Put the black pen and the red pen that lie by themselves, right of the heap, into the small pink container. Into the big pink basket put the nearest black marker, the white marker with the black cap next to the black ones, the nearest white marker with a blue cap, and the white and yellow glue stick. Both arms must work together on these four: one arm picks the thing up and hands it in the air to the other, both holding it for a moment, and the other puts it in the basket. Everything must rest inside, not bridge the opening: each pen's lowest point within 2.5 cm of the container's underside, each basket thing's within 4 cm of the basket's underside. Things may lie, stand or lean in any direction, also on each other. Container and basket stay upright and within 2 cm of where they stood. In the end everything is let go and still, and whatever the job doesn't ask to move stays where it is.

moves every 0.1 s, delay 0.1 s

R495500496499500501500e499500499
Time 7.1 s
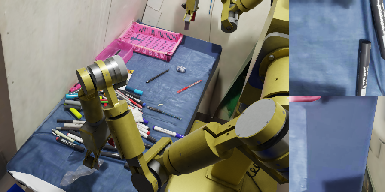C548 R555692545500600498542502591084e601662537 L464691353500600502546498589085e500662321

R477499483496498505500e494499496
R458498467493496509500e489498492
R443495449490495512500e485496488
R434489432486495513500e481495485
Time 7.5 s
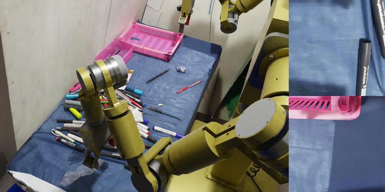C548 R543693535492599490539512591084e598662534 L464691353500600501546499589084e500662321

R431482418483494514500e479493483
R431473406480494515500e478492481
R437463396477495513500e477491479
R447454395477495511500e477489478
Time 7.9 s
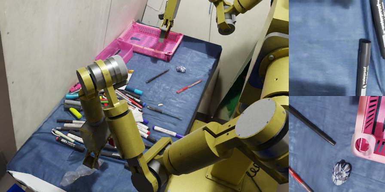C548 R514685497474589462527544586084e590659527 L464691353500600502546498589084e500662321

R457448397477496509500e479489478
R468446403477496507500e481489480
R478447416479496505500e484490482
R486453432483497503500e487490485
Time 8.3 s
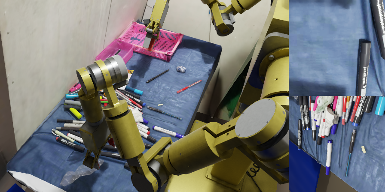C548 R497664454468567433516573566084e582655518 L464691353500600502546498589084e500662321

R492463450487498502500e491493488
R496477471492499501500e495496493
R498489490497499501500e497497498
R499495498
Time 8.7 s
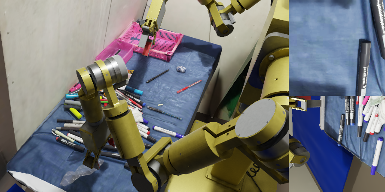C548 R494652436468555423514583554084e578653514 L464691353500600502546498589084e500662321

R499496499
R499496498
R499496498
R499495499
R500497499
hold
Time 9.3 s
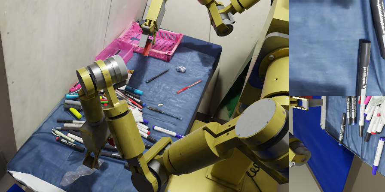C548 R494651436469555422513583554084e578652514 L464691353500600502546498589084e500662322

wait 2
L523518503496499493500e510510507
L568546507489499481500e531526520
L577546508488500480500e537528522
L538521505495500491500e519514511
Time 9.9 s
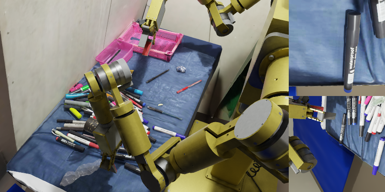C548 R494651436469555422513583553084e578652514 L482703354517598492544500590084e506667326

L507504501
hold
hold
hold
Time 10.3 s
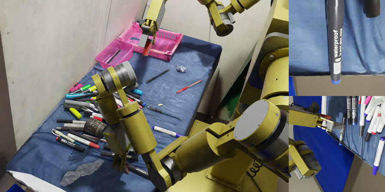C548 R494651436469555422513583553084e578652514 L488706355522597489544500590084e511670328

R499500500500500500484 L502502498500500500460
R500500500500500500484 L504503496500500500460
R500500500500500500488e502495518 L505504496500501499462
Re502492523 L505505496500501499482
R500503503 L504506497e499502487
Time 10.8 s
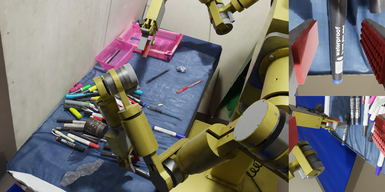C548 R494650435468554422513584553064e578651517 L489707354522597489544500590035e512671327

L504506497500500500505e498501485
L502506496
Re502491521 L502506498
Re502490522 L502505499
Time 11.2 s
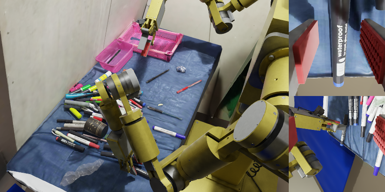C548 R494650435468554422512584553065e578651519 L490710353522597490544499590036e512672322

R500502503 L501505500e496499489
L501504499e495498487
L500503497
Re501493514 L500503499
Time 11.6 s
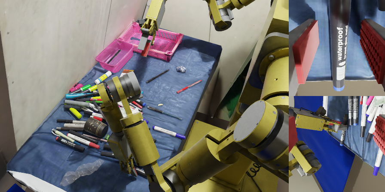C548 R494650435468554422512584553065e579649523 L491712352522597490544500590036e511672319

Re501493514 L501502500
L501502500e495497491
L501502500e493496488
L500502498
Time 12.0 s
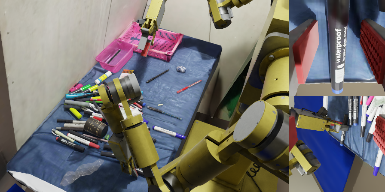C548 R494650436468554422512584553065e579647526 L491713353522597490544499590036e511672317

L500502499
Re501495509 L500502499
Re501495509 L500502500e495496491
L501502500e493495490
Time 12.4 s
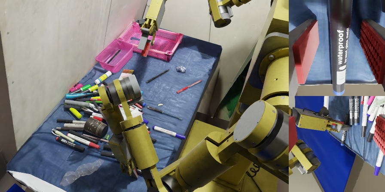C548 R494650435468554422512584553065e579647527 L491714352522597490544499590036e510672315

L500501498
L500502499
L500502499
L500502499
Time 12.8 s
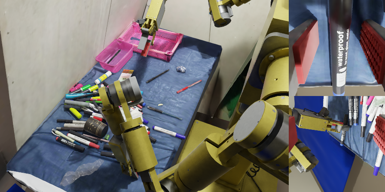C548 R494650435468554422513584553065e579646528 L491714352522597489544500590036e509671312

L500502500e494495491
L501502500e493494490
L500500500
L500500500
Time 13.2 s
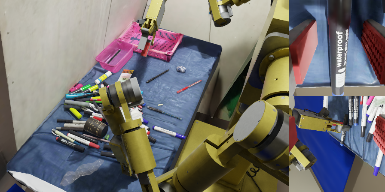C548 R494650435468554422513584553065e579646528 L491715352522597490544499590039e507670309

L500500499
L500498500
L501499500
L501499500500500500491
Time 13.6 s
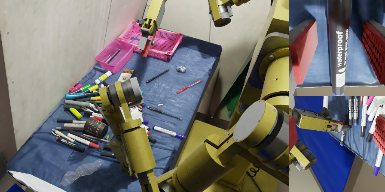C548 R494650435468554422513584553065e579646528 L491715352522597490544500590039e507669309

L500497500500499500491
L500498500500500500473
L500500500500500500480
L500500500500500500489
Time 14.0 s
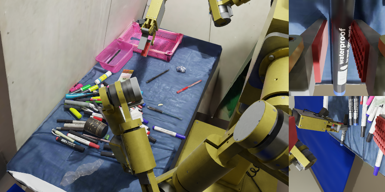C548 R494650435468554422513584553065e579646528 L492714352522597489544500590014e507669309

hold
hold
hold
hold
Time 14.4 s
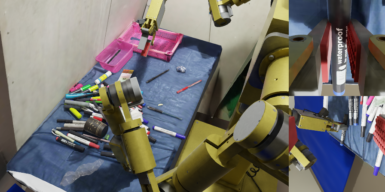C548 R494650435468554422513584553065e579646528 L492714352522597489544500590012e507669310

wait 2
L499489502500500500505
L499479504
L495471518503499499500e480482512
L492465531505499499500e474475517
